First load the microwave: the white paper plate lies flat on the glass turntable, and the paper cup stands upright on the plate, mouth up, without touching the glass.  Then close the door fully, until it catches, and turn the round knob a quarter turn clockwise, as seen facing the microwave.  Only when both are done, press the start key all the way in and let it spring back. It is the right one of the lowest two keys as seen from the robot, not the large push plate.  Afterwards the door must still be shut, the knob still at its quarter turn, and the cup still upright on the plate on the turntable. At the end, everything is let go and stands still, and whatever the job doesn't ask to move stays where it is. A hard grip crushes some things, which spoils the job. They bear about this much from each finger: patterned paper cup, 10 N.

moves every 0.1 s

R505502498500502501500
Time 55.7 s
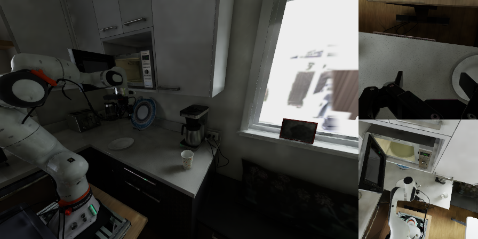C521 R404580456502598483409509540088e365512355

R510504496500504503500
R522508490500510506500
R532512485501514509500
R528512487501513509500
R530513486501514510500
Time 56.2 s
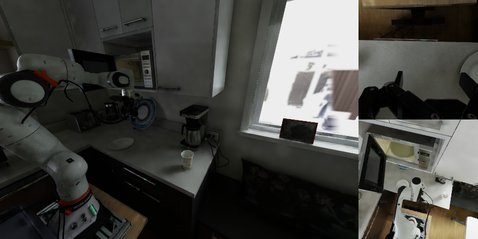C521 R414583452494598483414504551088e367512356

R530514486501515511500
R527513488501514510500
R530514487501515511500
R532514487502516512500
R529511489502514511500
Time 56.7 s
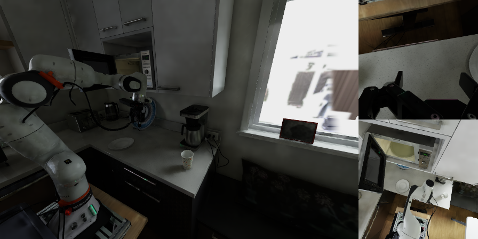C521 R426588446479597486426494567088e371511359

R532511489502515511500
R535510489502515511500
R531509491501513511500
R534509490501514511500
R535510489501515512500
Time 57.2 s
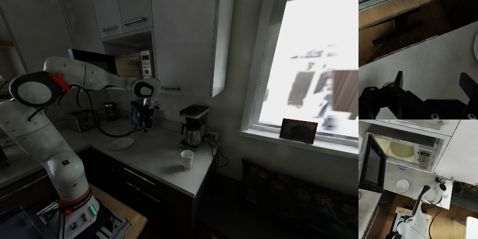C521 R438593441467594492440486579088e376511363

R532508491501513511500
R534508489501514512500
R536508489501515512500
R533507491501513511500
R535508490501514512500
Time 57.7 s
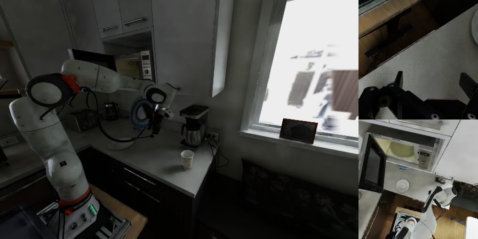C521 R452598435454589501461479590088e386513370

R537509489502515512500
R534508491502513511500
R537509489501514511500
R539509489501515512500
R535507491501513511500
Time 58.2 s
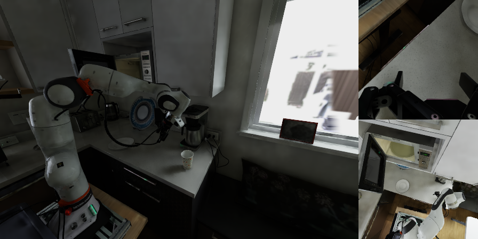C521 R465602429444582512482474595088e397517376

R538509490501514511500
R540509490501515512500
R536508492501514511500
R539509490500516512500
R541509489500517512500
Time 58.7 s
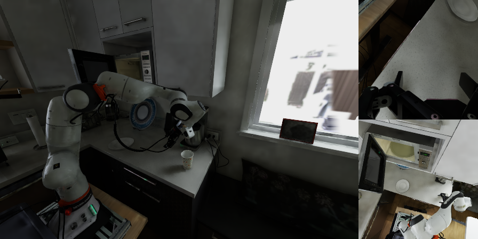C521 R478607424438574525503471596088e410524380

R537507491499515511500
R539508490499516511500
R541509490499517512500
R537508491499515511500
R540509489500516512500
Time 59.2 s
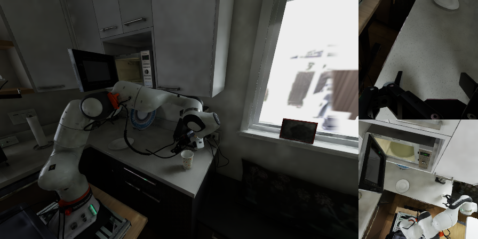C521 R491612419436566538526472592088e423533380

R542510488500516512500
R538508490499515511500
R540509488499515512500
R542509488499516513500
R538508490499514512500
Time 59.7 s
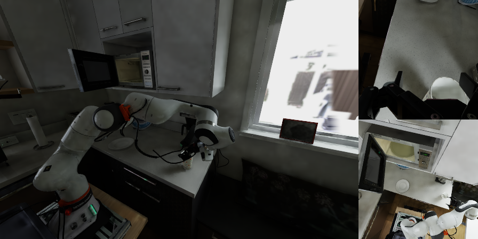C521 R505616414437558551547476585088e435545376

R540509488500515512500
R542510488500516512500
R537508490500514511500
R537513490500516513500
R537518491500518514500
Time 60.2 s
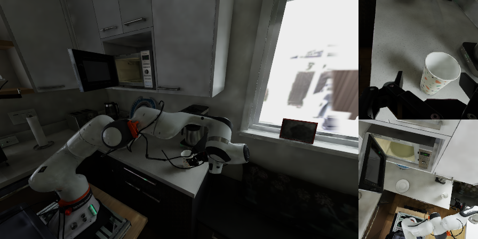C521 R519621409442550564566483573088e445559369

R529526498501519515500
R520531502501518515500
R513528506501516512500
R507523511500514510500
R503517512500512508500
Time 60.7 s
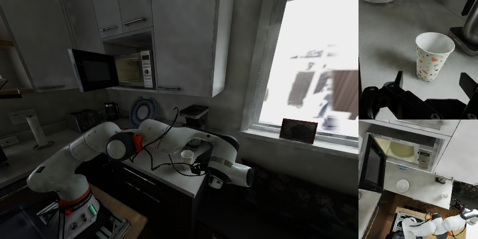C521 R524632408448542574579492560088e449568365

R500512512500511507500
R499509511500509506500
R498506510500509506500
R498504510500508505500
R498502509500508505500
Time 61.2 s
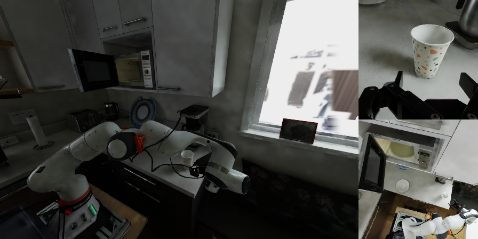C521 R524639410452539578584496554088e449568366

R498501509500508505500
R498500509500508505500
R498498508500507504500
R498495507500506503500
R499493506500505502500
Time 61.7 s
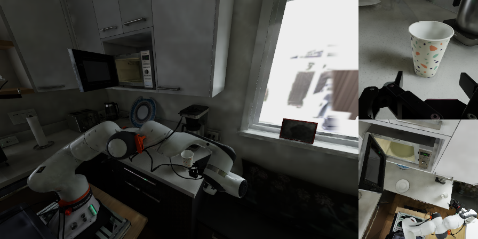C521 R524642411454538580586499551088e449567366

R499492505500504502500
R500492505500504502500
R500493505500504502500
R499494504500503502500
R498497503
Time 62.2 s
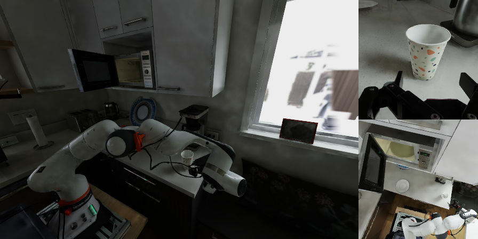C521 R524640412455537581587499549088e448565367

R498499502
hold
hold
hold
hold
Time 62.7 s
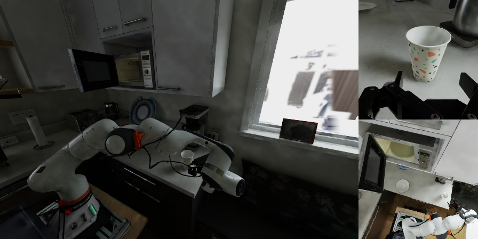C521 R523640413456537582588500548088e447564367

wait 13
R495505509
R490508518
R485512527
R480513533
R483508525
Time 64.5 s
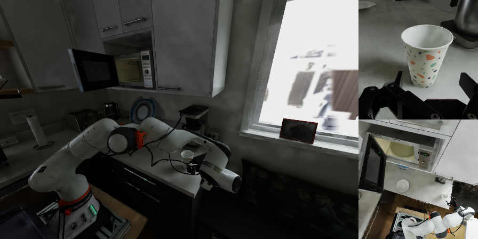C521 R521643420455537581587501548088e447564370

R482504522
R483501517
R484500515
R486499511
R486499510
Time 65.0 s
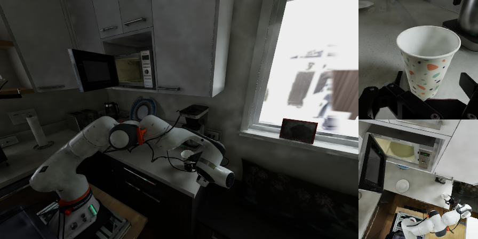C521 R518646427454537581587502548088e446562374

R487499510
R488499509
R488499509
R488499509
R488499509
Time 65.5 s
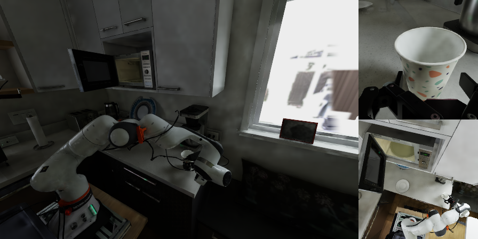C521 R516647430454537581588502548088e445561376

R488498509
R490497506
R491497503
R492496501
R493496500
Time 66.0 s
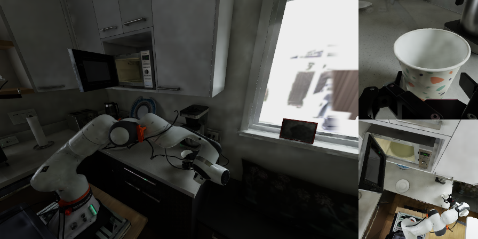C521 R515647432454537581588502548088e444560377

R493496500
R494496500
R494497500
R495498500
R496500500
